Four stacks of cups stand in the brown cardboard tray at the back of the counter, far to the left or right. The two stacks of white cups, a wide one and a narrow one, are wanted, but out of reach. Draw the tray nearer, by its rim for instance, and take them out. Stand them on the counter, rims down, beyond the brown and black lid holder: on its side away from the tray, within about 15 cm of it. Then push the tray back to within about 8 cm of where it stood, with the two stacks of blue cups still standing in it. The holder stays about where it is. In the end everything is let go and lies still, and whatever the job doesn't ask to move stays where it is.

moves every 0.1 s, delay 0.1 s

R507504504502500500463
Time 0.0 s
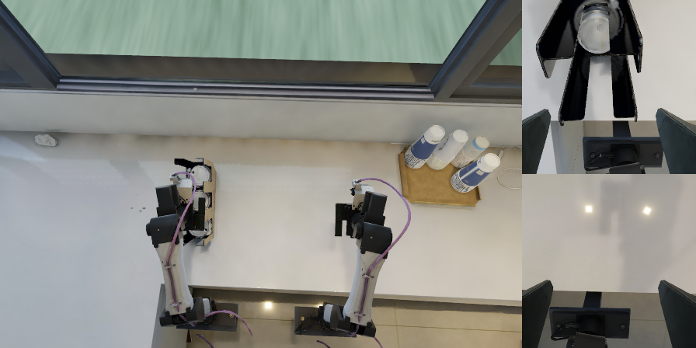C567 R568766321503587549600500495087 L434770329500588547600502496087

R515508508503500500463
R530515515506500501479
R540519520509500501500
R546524523510499502500
R545526524511497502500
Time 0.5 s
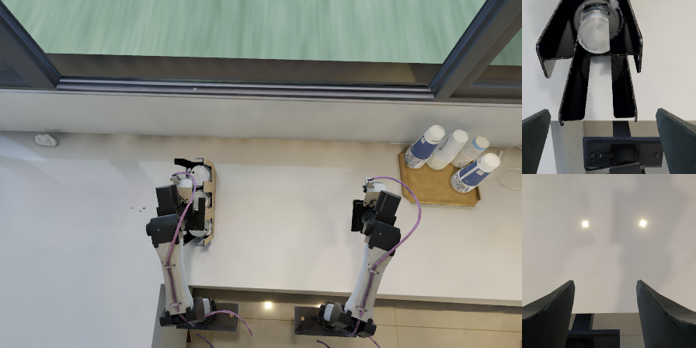C567 R583773328507582557599499490051 L434770329500588547600502496087

R546527526511496503500
R545530527510495504500
R545530528511495504500
R545530528511495504500
R544529527512496505500
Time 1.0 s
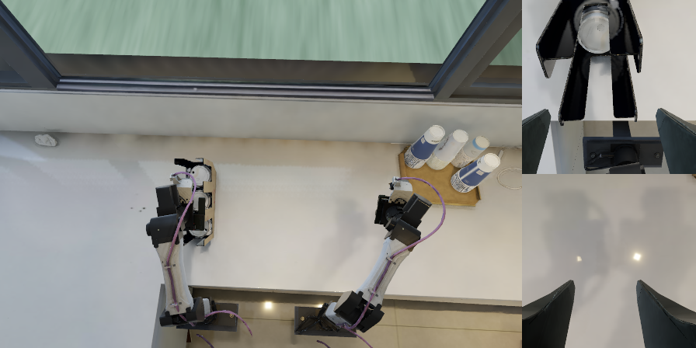C567 R607784339507571570599500489051 L434770329500588547600502496087

R545530528512496505500
R544530528512496505500
R544530528512496505500
R544528528512496505500
R546523530513497505500
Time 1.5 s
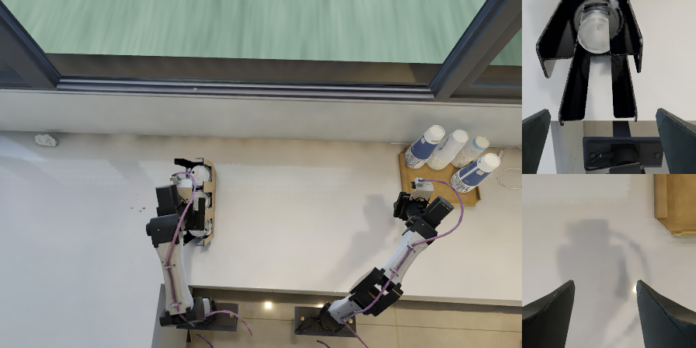C567 R629799350505560580599506490051 L434770329500588547600502496087

R545520534514497503500
R541521536513497503500
R527523534510498504500
R518524531508498504500
R509516524506499503500
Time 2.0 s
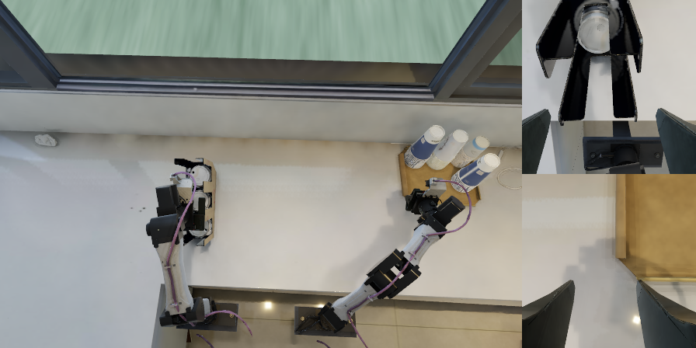C567 R645814362503550587599508492051 L434770329500588547600502496087

R504509520504499502500
R501499514503499502500
R500493512503499501500
R498491510503499500500
R498492509503499500500
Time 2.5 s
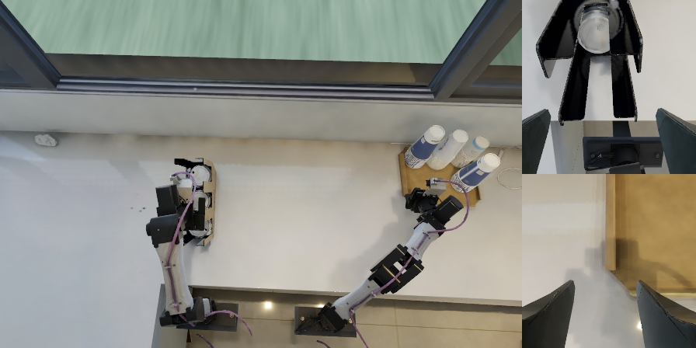C567 R648818364503549587599510491051 L434770329500588547600502496087

R497493509503498500500
R497493508503498500500
R497493508503498501500
R497493507
R497494507
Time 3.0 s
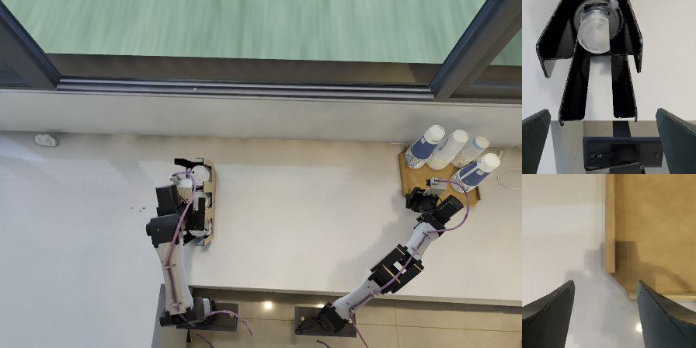C567 R648818365503548588599509491051 L434770329500588547600502496087

R497494507
R497494507
R498494507
R498494507
R498494507
R498495506
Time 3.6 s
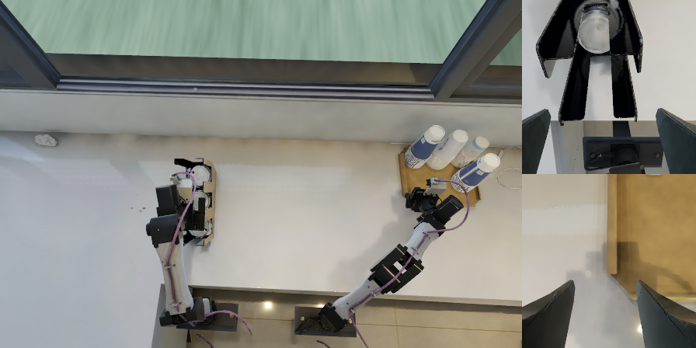C567 R647817365502548588599510492051 L434770329500588547600502496087

R498496506
R499496506
R498496506
R498496506
R498496506
R498496506
R498496506
R499496505
R499497503
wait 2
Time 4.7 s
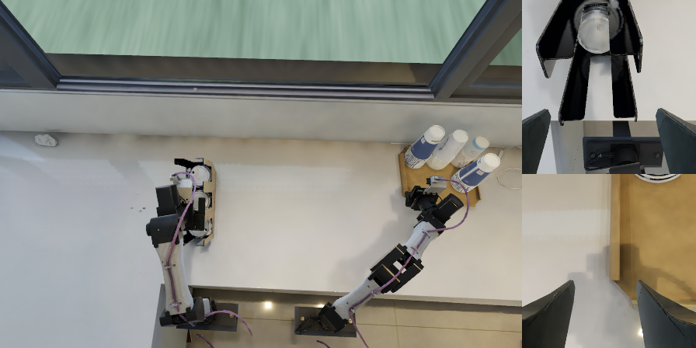C567 R647816366501546589599510493051 L434770329500588547600502496087

hold
R501506507500501499495
R502512514500501499495
R502522521
R503530525498503501500
R504532524498504501500
R505531522498505500500
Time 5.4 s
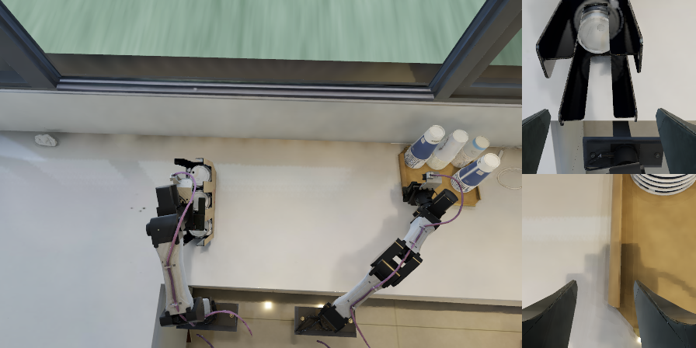C567 R647824376500545589599510494046 L434770329500588547600502496087

R505526515498504500500
R506523509498504499500
R506519505498504499500
R506517503499503499500
R506510502499503499460
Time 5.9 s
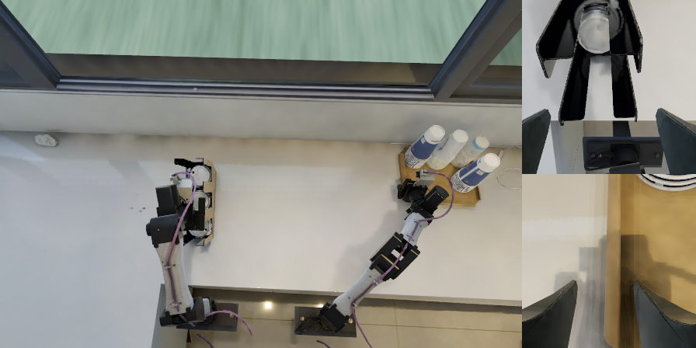C567 R647834380502546589599510493046 L434770329500588547600502496087

R505506500499503499460
R504504499498502500474
R502504499498501499490
R502504499498501498490
R502504499499501498490
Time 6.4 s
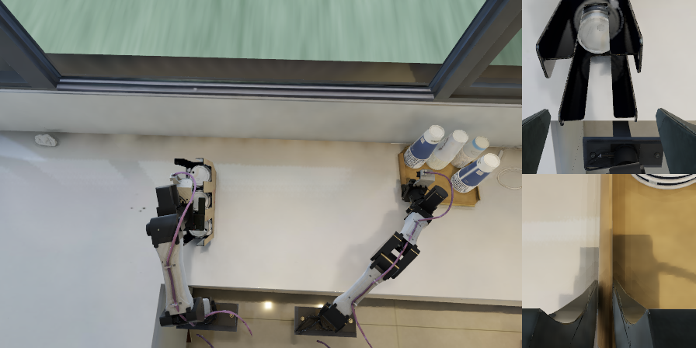C567 R648834381503546589599512491011 L434770329500588547600502496087

R502504499
R502504498
R502504498
R502504498
R502504498
R502505498
R502504498
R502505498
R502504498
R502504498
R502504498
R502504498
R502504498
R496502497
R491498495499499498490
R480494492498499498490
R469488489497498499490
R457487487497496500490
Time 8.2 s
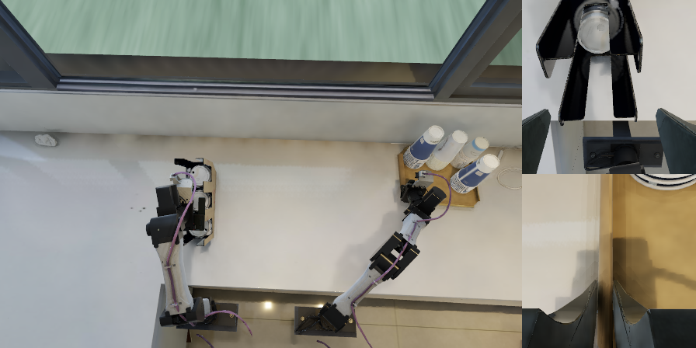C567 R645834379505545589599510489012 L434770329500588547600502496087

R448486486498495500490
R442485487500494500490
R438485488500493500490
R437485489501492500490
R437484489502492500490
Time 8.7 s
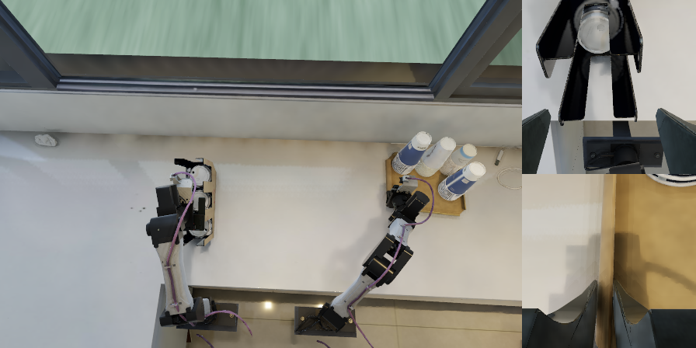C567 R627834373504548588599509490012 L434770329500588547600502496087

R436484489502491501490
R436484488502491501490
R436484488502491501490
R436483488502491501490
R437483487502491501490
